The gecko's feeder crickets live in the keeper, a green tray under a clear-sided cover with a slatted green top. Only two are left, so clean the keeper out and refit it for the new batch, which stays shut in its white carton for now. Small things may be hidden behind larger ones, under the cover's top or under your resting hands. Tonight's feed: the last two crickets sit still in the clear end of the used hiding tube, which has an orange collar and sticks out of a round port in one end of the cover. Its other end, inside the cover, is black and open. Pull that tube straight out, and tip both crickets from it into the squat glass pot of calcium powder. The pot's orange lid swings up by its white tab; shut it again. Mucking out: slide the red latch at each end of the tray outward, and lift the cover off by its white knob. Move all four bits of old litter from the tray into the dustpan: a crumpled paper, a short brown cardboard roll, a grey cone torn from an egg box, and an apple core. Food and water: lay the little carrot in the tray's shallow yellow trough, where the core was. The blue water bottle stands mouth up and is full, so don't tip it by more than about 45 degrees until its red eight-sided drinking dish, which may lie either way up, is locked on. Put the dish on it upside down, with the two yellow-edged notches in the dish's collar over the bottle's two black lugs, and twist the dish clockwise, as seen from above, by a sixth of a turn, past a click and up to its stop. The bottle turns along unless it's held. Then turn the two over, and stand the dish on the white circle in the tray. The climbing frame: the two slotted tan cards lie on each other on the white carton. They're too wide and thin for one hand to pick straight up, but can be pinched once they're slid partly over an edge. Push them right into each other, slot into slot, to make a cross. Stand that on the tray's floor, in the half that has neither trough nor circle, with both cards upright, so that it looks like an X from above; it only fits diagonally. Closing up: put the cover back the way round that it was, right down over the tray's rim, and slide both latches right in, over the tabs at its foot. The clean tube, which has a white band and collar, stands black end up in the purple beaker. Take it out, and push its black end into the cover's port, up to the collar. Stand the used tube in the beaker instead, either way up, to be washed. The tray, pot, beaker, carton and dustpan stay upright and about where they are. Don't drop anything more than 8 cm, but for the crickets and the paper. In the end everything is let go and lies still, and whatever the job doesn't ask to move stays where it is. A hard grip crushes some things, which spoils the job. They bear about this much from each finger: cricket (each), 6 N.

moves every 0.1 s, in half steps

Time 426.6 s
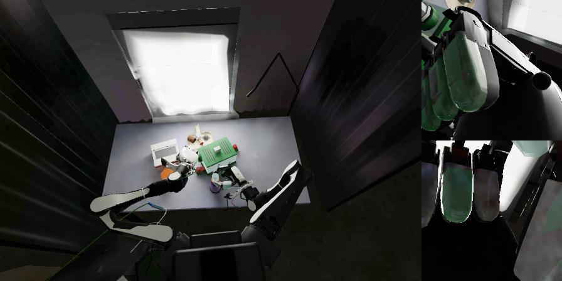C559 R504777358412453498502502400033 L465766366508600500529497596048

R498508498
R498508498
R500510500
R500512500
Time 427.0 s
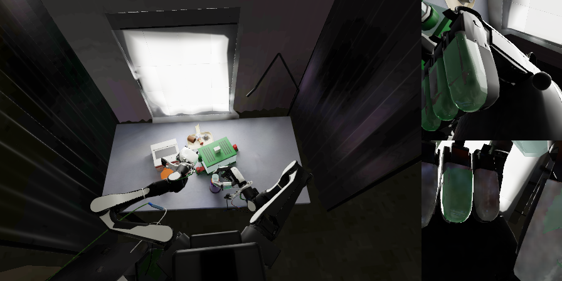C559 R504779357412453498502502400033 L465766366508600500529497596048

R500512500
R498510500
R498510500
R498510498
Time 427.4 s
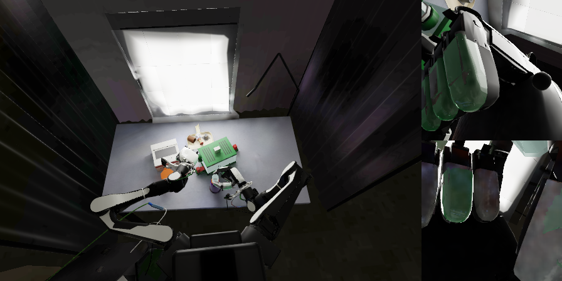C559 R504780358412453498502502400033 L465766366508600500529497596048

R500508498
R500506498
R500502500
hold
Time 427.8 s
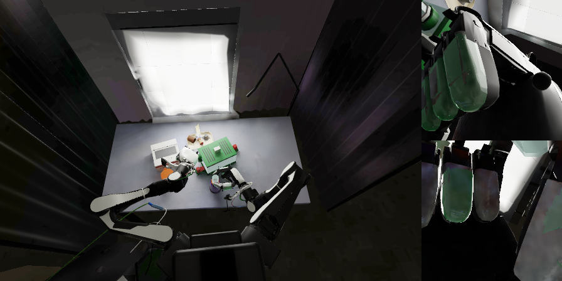C559 R504781357412453498502502400033 L465766366508600500529497596048

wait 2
R498506500498500498490
R498510502496500496490
R500514502494500494490
R500514500
R500510500
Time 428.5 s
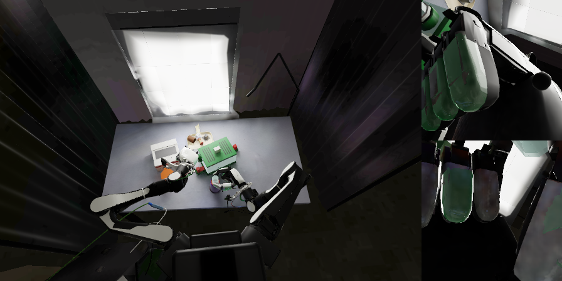C559 R504784357410456499502499400033 L465766366508600500529497596048

R500510500500500502490
R500510500
R498510500
R498510498
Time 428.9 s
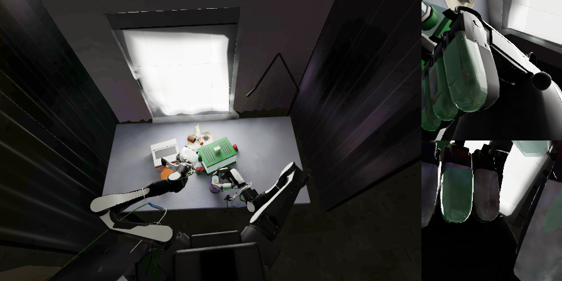C559 R504785358411455499502499400033 L465766366508600500529497596048

R498510498
R500510498
R500510500
R500510500
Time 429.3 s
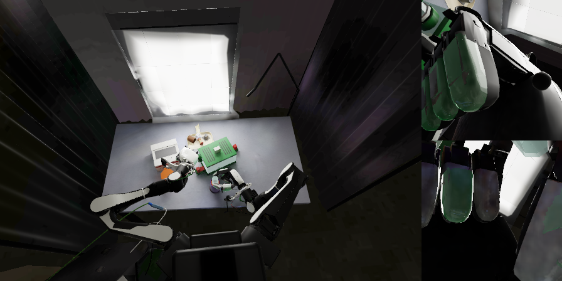C559 R504787357411455499502499400033 L465766366508600500529497596048

R500510500
R500510500
R500506500
hold
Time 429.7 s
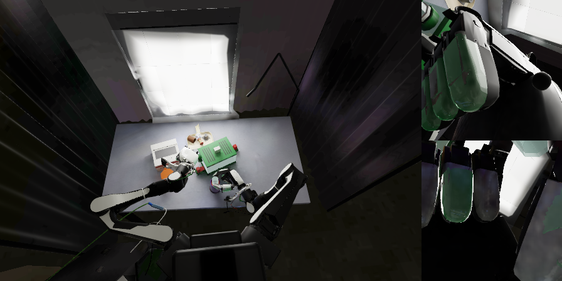C559 R504788357411455499502499400033 L465766366508600500529497596048

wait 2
R496500502
R492500503
R490502503
R490502505
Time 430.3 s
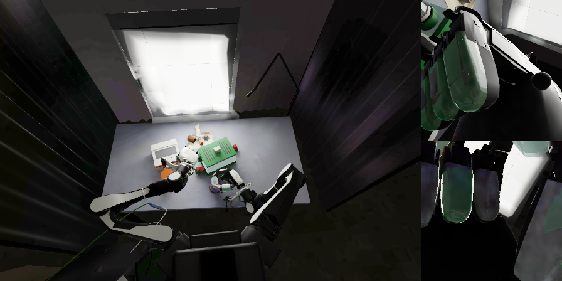C559 R503788358411455499502499400033 L465766366508600500529497596048

R490500503
R490500503
R488500503
R490502503
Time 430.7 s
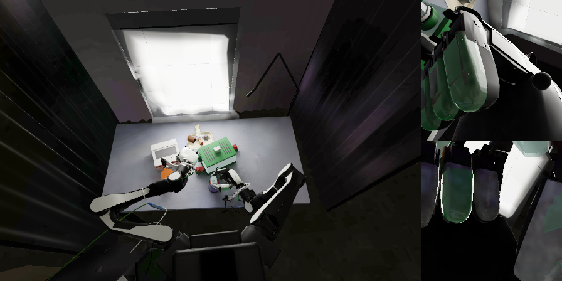C559 R501788358411455499502500400033 L465766366508600500529497596048

R490500503
R490500503
R488500503
R490502501
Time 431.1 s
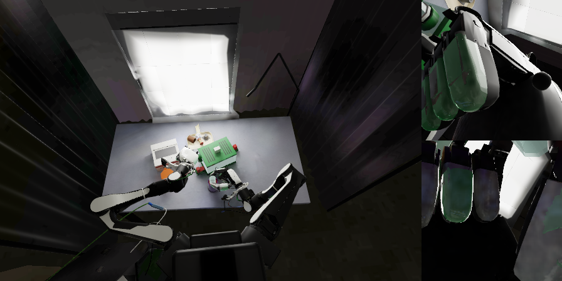C559 R500788359411455499501500400032 L465766366508600500529497596048

R494502502
hold
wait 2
R498502500500500498529
R498504498500500498529
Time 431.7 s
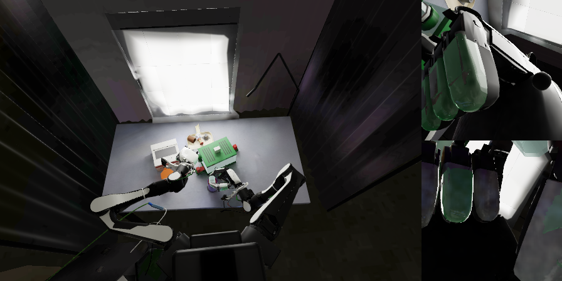C559 R499789359411455499502500400033 L465766366508600500529497596048

R508496499500500500526
R518486499500500500515
R524482500500500498510
R528480502500500498507
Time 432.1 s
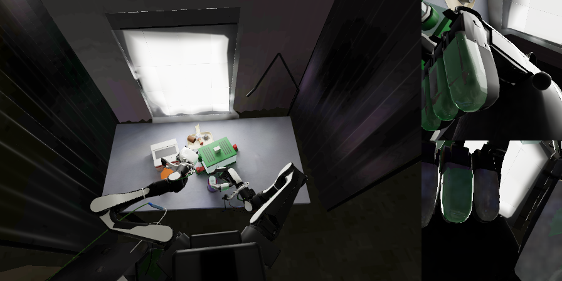C559 R501786359411454498502499400050 L465766366508600500529497596048

R530478502500500498506
R530478502500500498505
R526482502500500498505
R524482502502500498505
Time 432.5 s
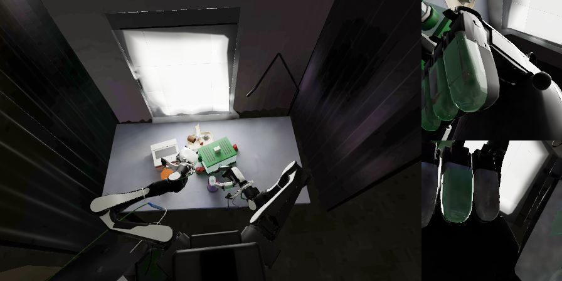C559 R506782359411454498502499400051 L465766366508600500529497596048

R524478500502500496505
R526476500500500496505
R526474502500500498505
R526476502502502498505
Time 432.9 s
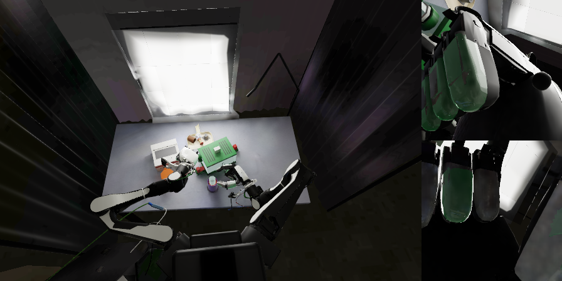C559 R509777359411454498502499400052 L465766366508600500529497596048

R524476502502502498505
R520480500500500498505
R520480502
R520478502
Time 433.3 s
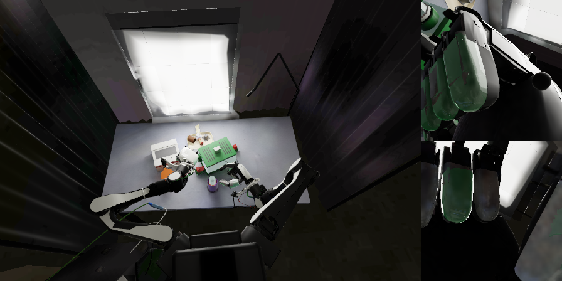C559 R513773359411454498502500400052 L465766366508600500529497596048

R520474500
R520474500
R520474500
R522474500
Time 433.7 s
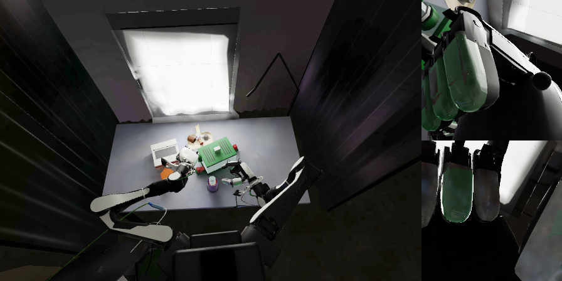C559 R516768359411454498502500400052 L465766366508600500529497596048

R518480499
R510490501
R506498500
hold
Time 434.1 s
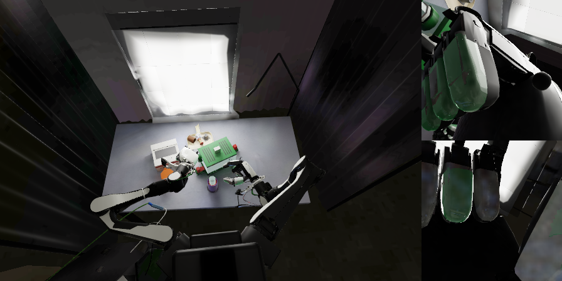C559 R517766359411454498502500400052 L465766366508600500529497596048

hold
hold
hold
hold
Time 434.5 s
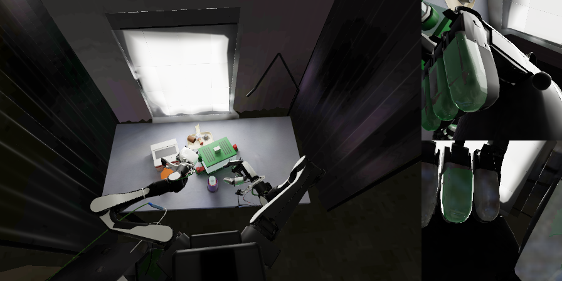C559 R518766359411454498502500400052 L465766366508600500529497596048

hold
hold
hold
hold
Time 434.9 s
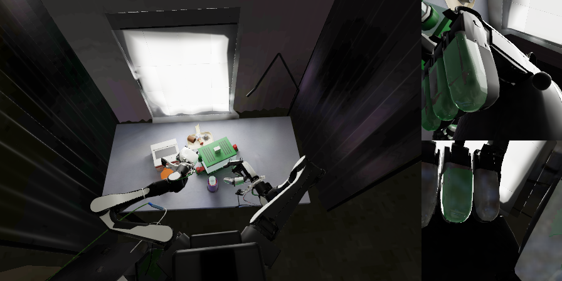C559 R518766359411455498502500400052 L465766366508600500529497596048

hold
hold
hold
hold
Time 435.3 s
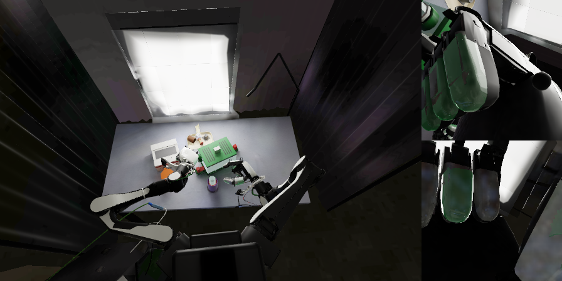C559 R518766359411455498502500400052 L465766366508600500529497596048

done
